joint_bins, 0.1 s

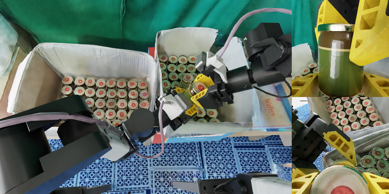R joints -1 82 63 -62 -45 -66, 265 -160 500, 11 71 -69, 94 -30 -16, 47. L joints -59 120 40 82 0 3, 260 -146 461, 53 -85 5, -85 -53 -6, 48. Camera 53 5 888, 46 -5 -89, -5 -100 3

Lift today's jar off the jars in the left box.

128 128 128 128 128 128 109 128 128 128 128 128 128 10
